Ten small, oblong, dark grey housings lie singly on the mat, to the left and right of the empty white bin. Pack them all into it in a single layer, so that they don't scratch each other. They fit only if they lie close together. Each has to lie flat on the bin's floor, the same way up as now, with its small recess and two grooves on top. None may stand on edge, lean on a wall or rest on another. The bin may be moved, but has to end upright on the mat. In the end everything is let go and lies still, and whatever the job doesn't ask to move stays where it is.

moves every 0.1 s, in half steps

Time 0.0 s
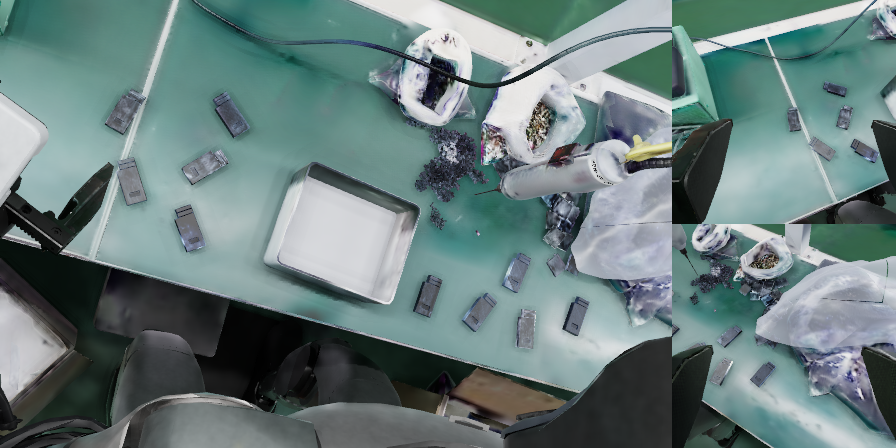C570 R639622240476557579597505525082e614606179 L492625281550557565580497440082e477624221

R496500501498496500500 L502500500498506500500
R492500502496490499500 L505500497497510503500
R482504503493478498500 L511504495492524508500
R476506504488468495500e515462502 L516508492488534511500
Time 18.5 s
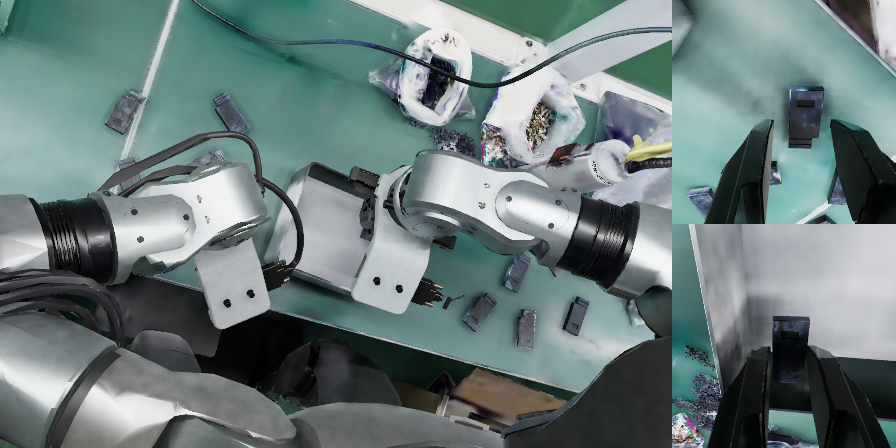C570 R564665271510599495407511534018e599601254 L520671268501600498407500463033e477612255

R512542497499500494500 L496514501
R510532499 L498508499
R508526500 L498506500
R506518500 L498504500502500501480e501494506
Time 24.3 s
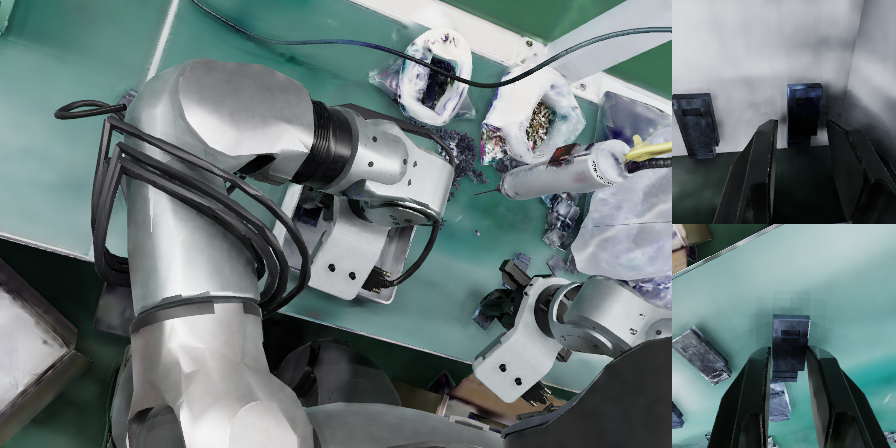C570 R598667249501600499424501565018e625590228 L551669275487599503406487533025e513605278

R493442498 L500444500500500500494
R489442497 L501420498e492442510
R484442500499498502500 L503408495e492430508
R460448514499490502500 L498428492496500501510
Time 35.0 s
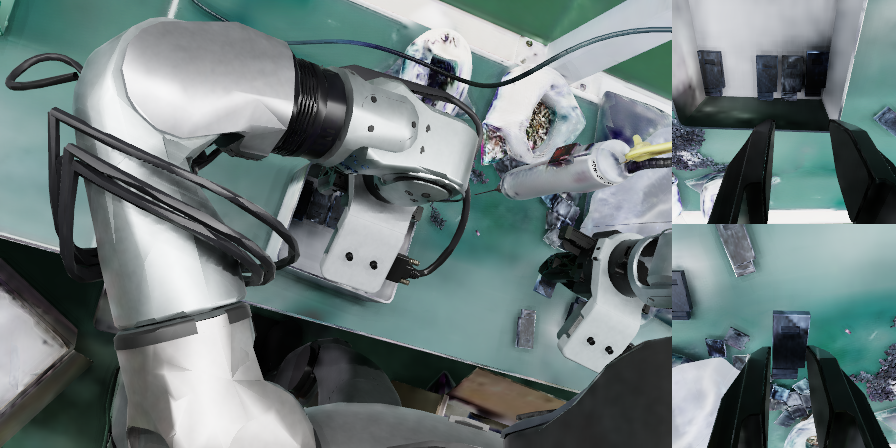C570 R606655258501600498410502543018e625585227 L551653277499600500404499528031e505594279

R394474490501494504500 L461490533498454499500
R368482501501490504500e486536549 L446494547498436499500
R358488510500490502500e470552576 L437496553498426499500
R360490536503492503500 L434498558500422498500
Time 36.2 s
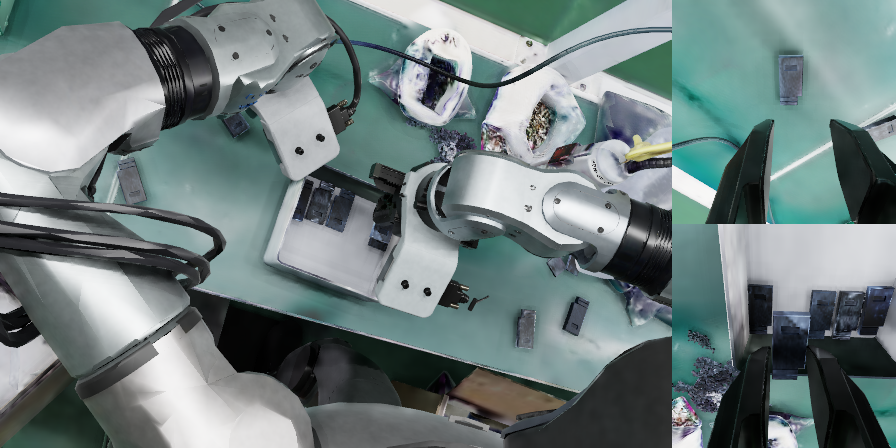C570 R564657271501600498405501532018e604595253 L528659296499600499417499444032e491595273

R494496501
R495494503
R494494501
R494496501
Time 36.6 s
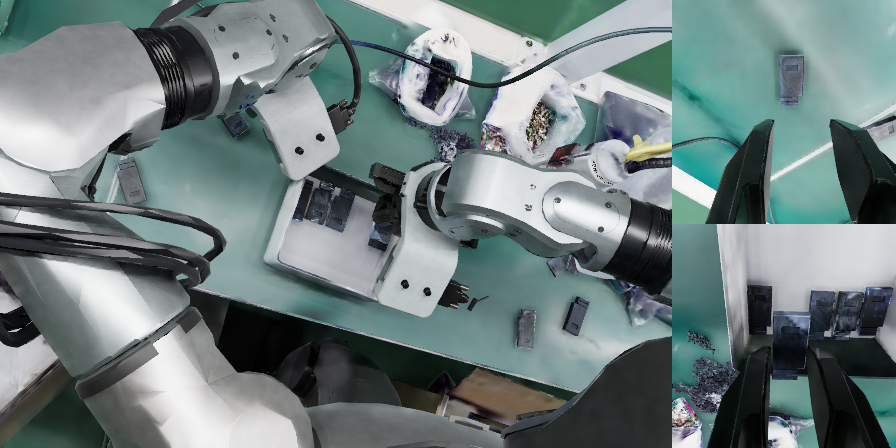C570 R563656271500600498405501532018e604595253 L528659296499600499417499444032e491595273

R496496501
R496496501
R499498502
R498500500
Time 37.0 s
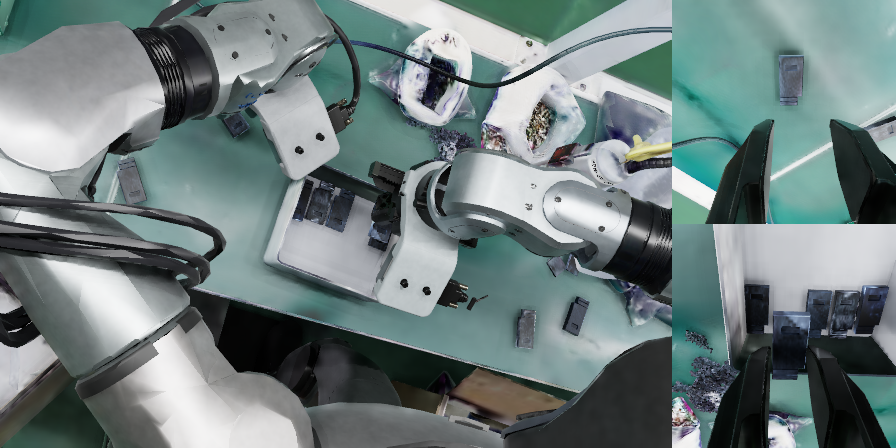C570 R563656271500600498405500532018e604595253 L528659296499600499418499443032e491595273

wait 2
R500506500 L502500501
R500514502 L504500501
R503528503500502498500 L508506500500498500500
R505542503500504498500 L514514498500498498500
R507546502 L514526498
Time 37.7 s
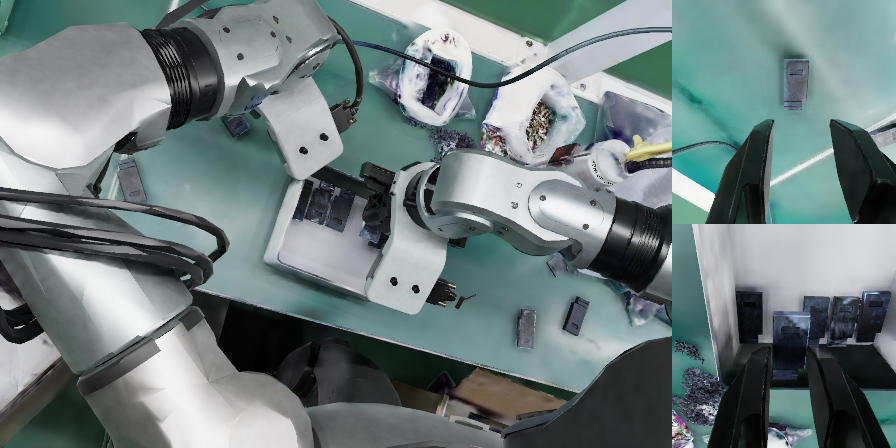C570 R562660271499600497406500533018e603597254 L529660296500600499418499442032e492596274

R507548504 L510534499500498500500
R507544504 L504540501
R507540502 L499542502
R508530500 L497538505
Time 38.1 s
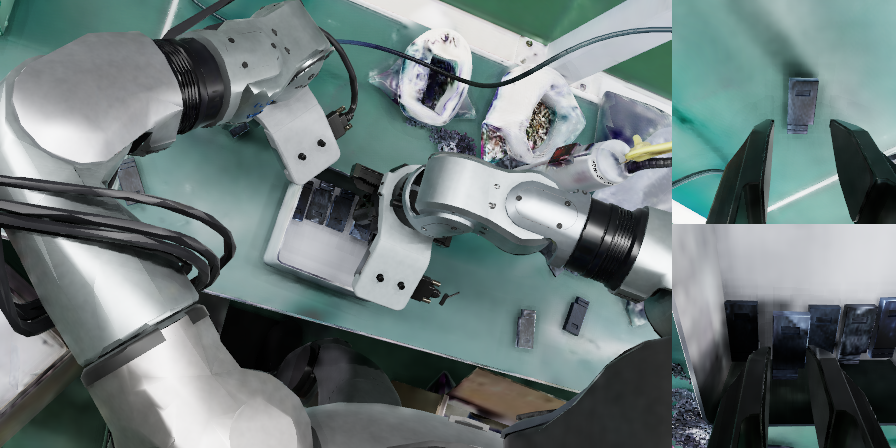C570 R562667272499600498406500534018e601601253 L530667296501600498420499440032e494600275

R506524499 L497532505
R506516499 L499524502
R503512497 L499520502
R505508497 L499512502
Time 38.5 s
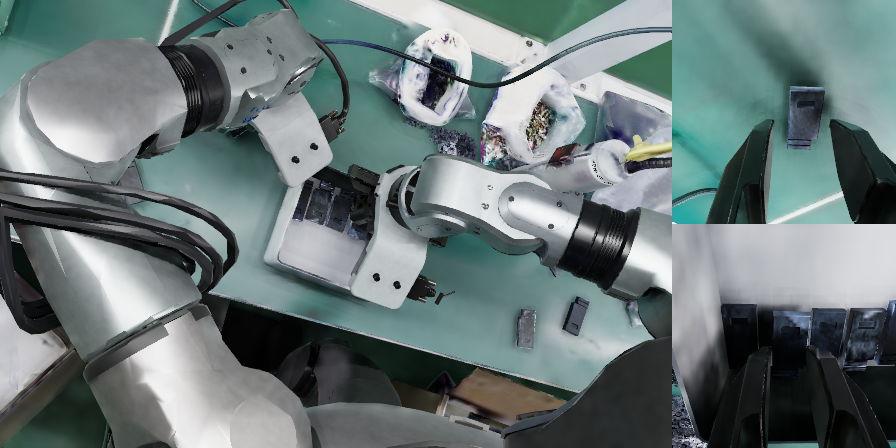C570 R562669272499600498406500534018e601602253 L530671296501600498420499440032e495602275

R505508497 L499508502
R506506499
R506506499
R503504497501500498514 L500502500500502502480
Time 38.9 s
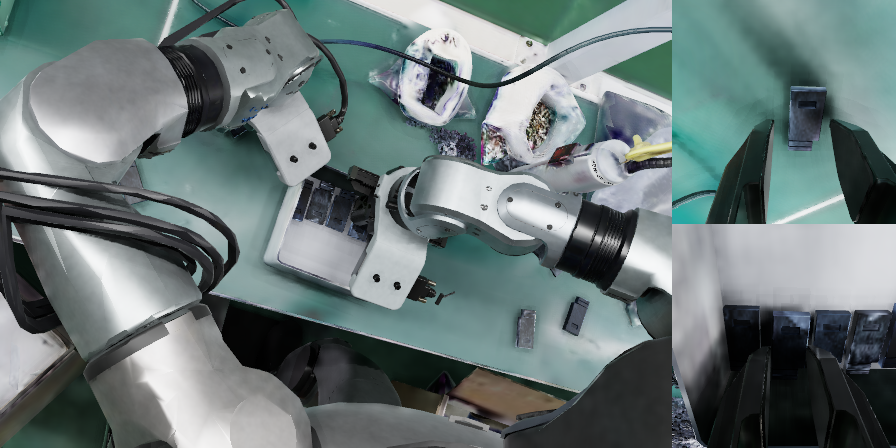C570 R563669272500600498406500534020e601602253 L530672296501600498420499440028e495602275

R501504498500500498505 L500502500500502502480
L500502500500502502488
L498500500500502502495
L500500500500502500495
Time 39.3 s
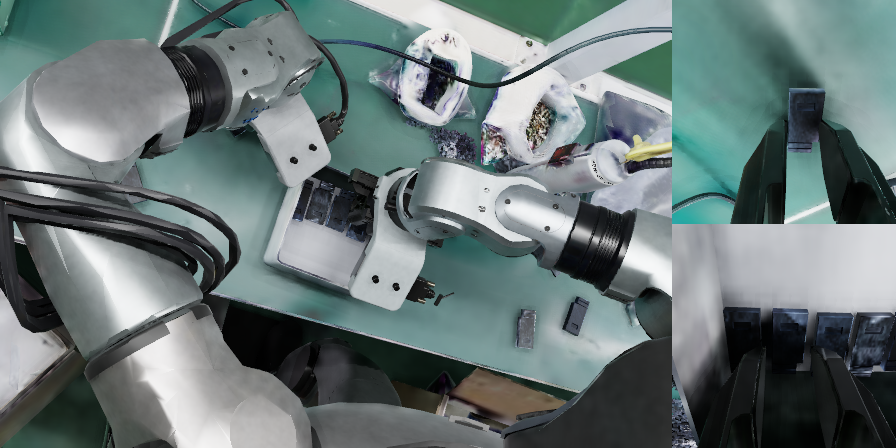C570 R563670272500600498406500534023e601602253 L530672296500600499419499441018e496602275

L500500500500500500495
L500500500500500500505
R500494500
R500488500
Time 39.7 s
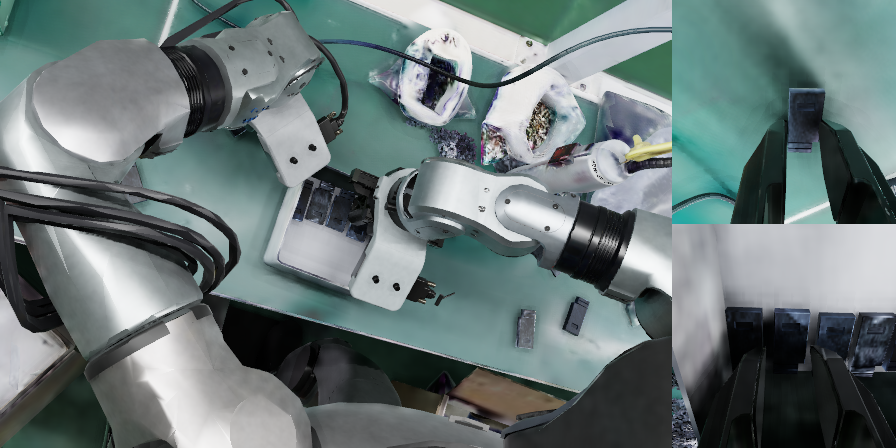C570 R563669272501600498406501534023e601602253 L530672296500600499419499441018e495602275

R498462500 L500498500
R496438501 L500494500
R496416501 L500480500
R495408497 L500468500
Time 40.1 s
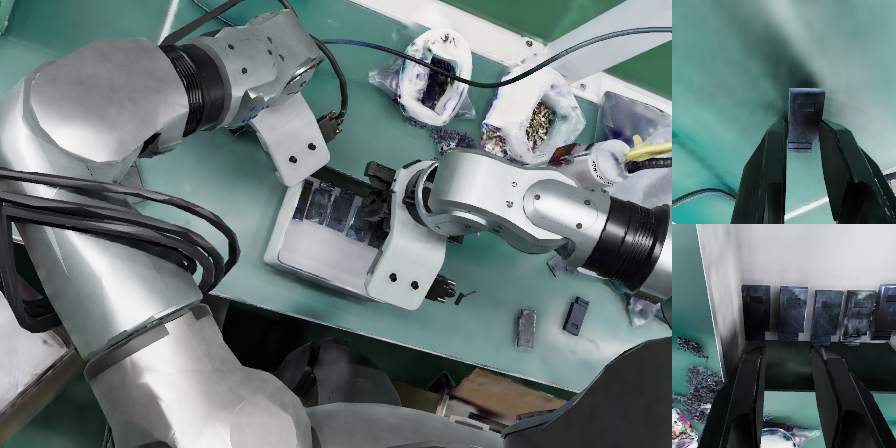C570 R564659272502600499406502534023e603597253 L529671297499600499419498441018e495601275

R502430491499500504510 L505446497501502498500
R508458483499498504510 L511432493500504498500
R537482468500494502506 L520422474499520496500
R558490454500488502500 L532420457497534497500e486474493
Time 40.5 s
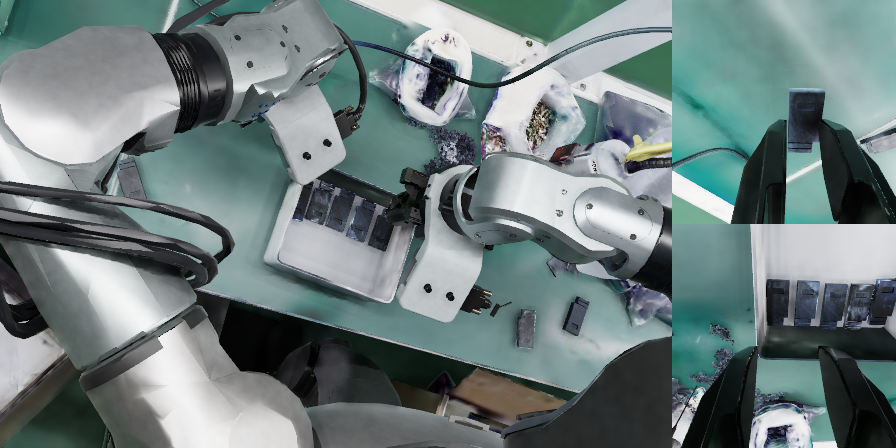C570 R569652269501600498406501533032e609592249 L530659295499600500416499446018e493596274

R585494437500482502500 L544438431497556497500e493484496
R599500425500478502500 L554452422500570498500
R610502420500476502500 L556474413502578500500
R614504419498472500500 L560486410501582498500
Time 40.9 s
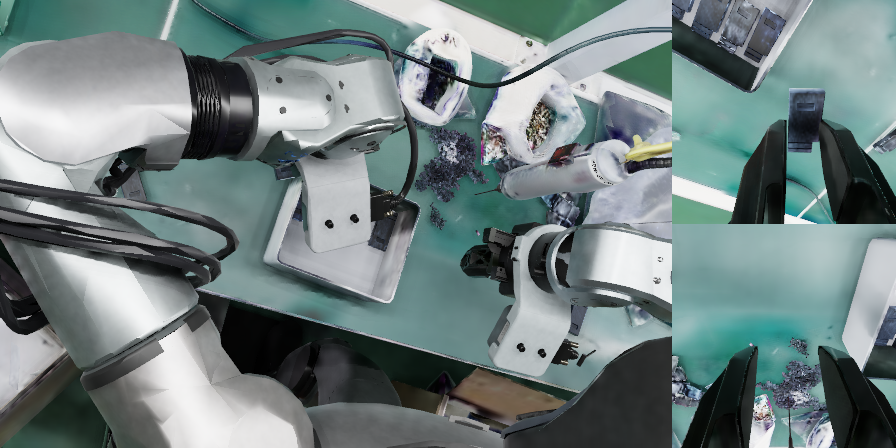C570 R588652258500600500403500526032e622587234 L539652281499600498401499483018e494594275

R610520422498472500500 L556498411501580498500
R609536427496472501500 L551502417502576500500
R594552439496478501500 L540510432502562500500
R585558453498482499500 L529518445500550500500
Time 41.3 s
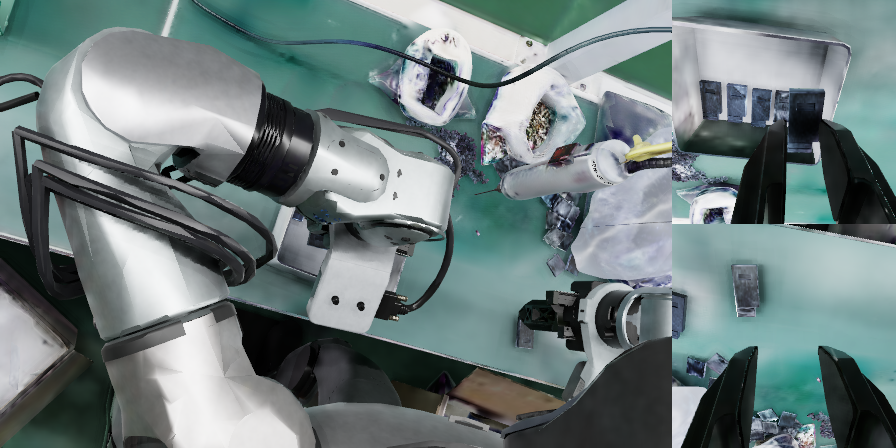C570 R605658247498600499401499512032e627583220 L548653267500600499403500525018e502596278

R552550470500488498500 L515518471500528500500
R535538483499494496500 L506516484500514500500e517496504
R515520492 L501510496e509492502
R507512496 L500504498
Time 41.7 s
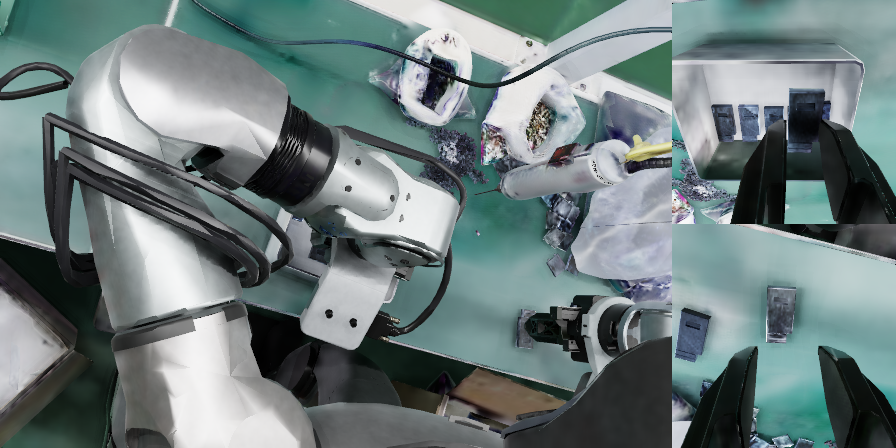C570 R610663245499600500400500508032e627585218 L549656265499600499406499534018e506597279

R504506493 L501502496
R502504493
R504504493
R504504493
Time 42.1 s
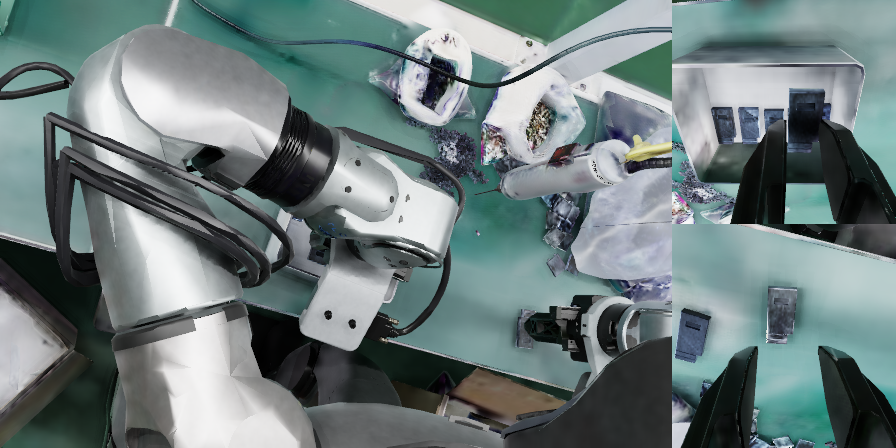C570 R610664245500600499400500508032e627585219 L549656265499600499406499534018e506597279

R502502493
R501502496
hold
hold
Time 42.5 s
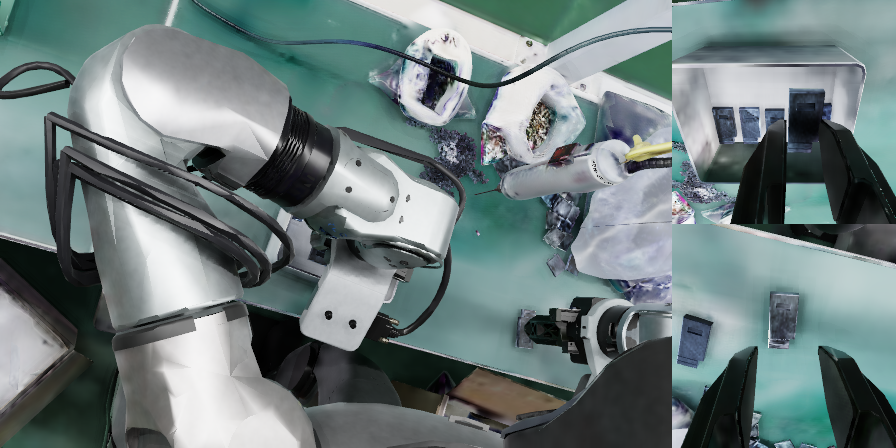C570 R610664244499600499400500509032e627585219 L549656265499600499406500535018e506597279

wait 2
R502508500 L498508499501500504500
R503516497 L496516501502500508500
R503528497500502500500 L492530502505498513500
R502536500 L487542505506494517500
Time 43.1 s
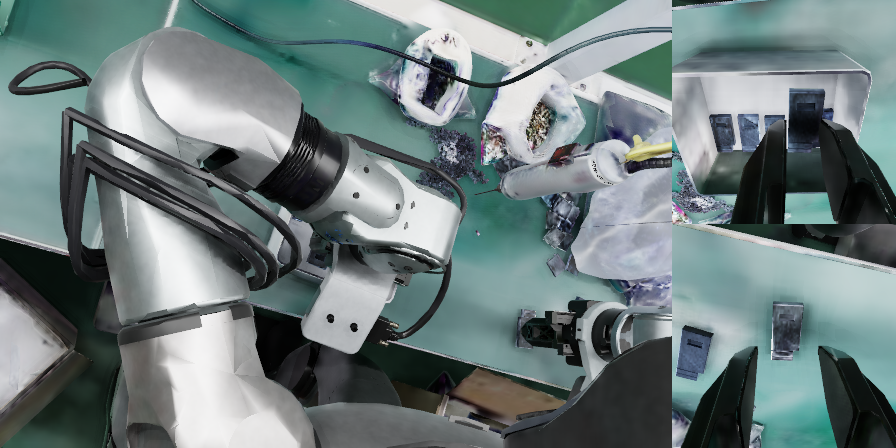C570 R611667243499600498400500510032e627587219 L549659264495600500406495535018e509598279

R500534502 L486548503506494517500
R503528503 L486550503506494515500e529518499
R501518504 L490546501506496509500e522514498
R501512504 L491542498503498505500
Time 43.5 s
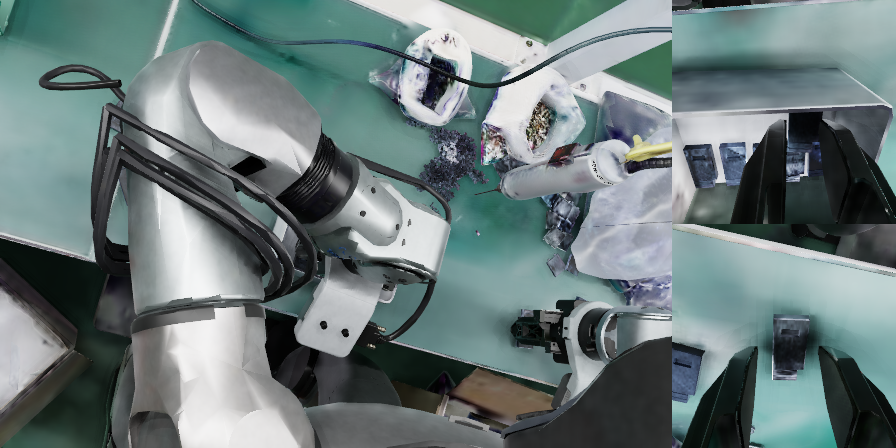C570 R611672243500600498401500510032e627590220 L547666263488599502406488532018e513602279

R500504502 L494530501
L494524500
R498502500500500500480 L496516501
R498502500500500500480 L496510501
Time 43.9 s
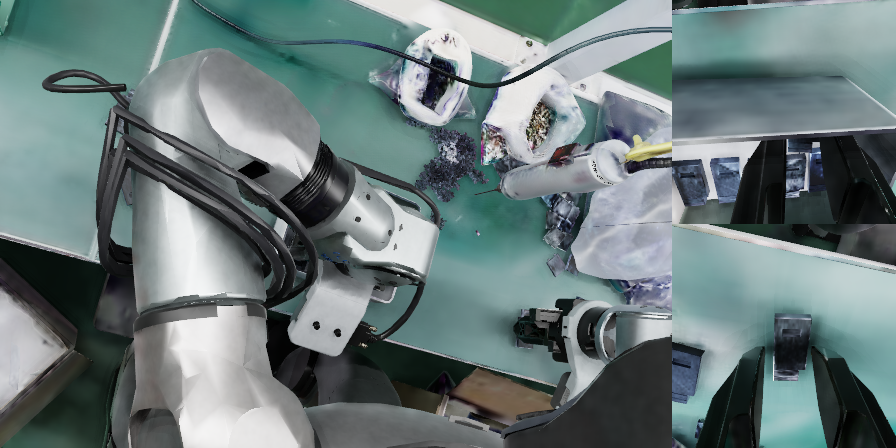C570 R611672244500600499401500510021e627590221 L547669263487599503406487532018e514603279

R498500500500500500489 L496506501
R498500500500500500495 L496504501
R500496500500500500495 L496504501502500500514
R500494500500500500495 L496504501
